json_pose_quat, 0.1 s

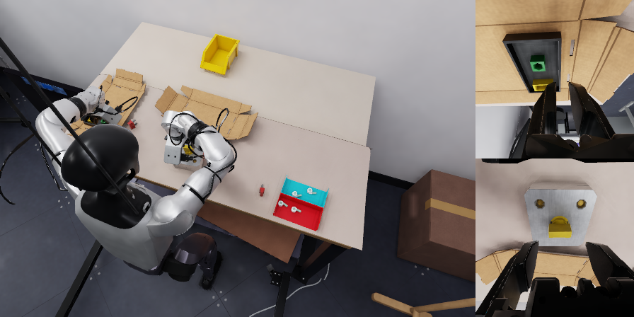R 289 9 106, 26 6 -96, -19 98 1, 56. L 280 377 59, -2 38 -92, -100 -2 2, 14. Camera -145 -360 937, 46 19 -86, 38 -92 0
{"right": {"position": [0.289, 0.009, 0.106], "rotation": [0.131, -0.093, 0.987, 0.018], "gripper": 0.056}, "left": {"position": [0.280, 0.377, 0.059], "rotation": [0.130, -0.701, 0.686, 0.144], "gripper": 0.014}}

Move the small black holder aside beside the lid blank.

{"right": {"position": [0.290, 0.008, 0.106], "rotation": [0.131, -0.093, 0.987, 0.012], "gripper": 0.057}, "left": {"position": [0.279, 0.379, 0.059], "rotation": [0.128, -0.712, 0.676, 0.139]}}
